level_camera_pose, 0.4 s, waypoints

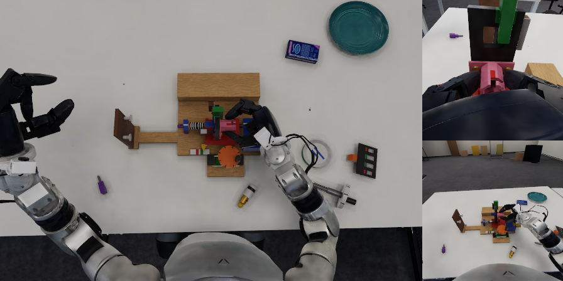R 42 706 197, -95 32 4, 2 -7 100, 26, tips -20 63 119, -20 104 119, -53 46 56. L -234 441 176, 80 15 57, -17 -87 47, 38, tips 9 60 125, 14 113 123, 51 52 62. Camera 832, 0 98 22, 100 0 0
R511676299405532504502493600026t500500500i500500500m500500500 L442610294580515557483413547038t500500500i500500500m500500500

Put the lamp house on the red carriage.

R510677299405532504503495600014 L441610294581516557484413547043t500501500i500499500
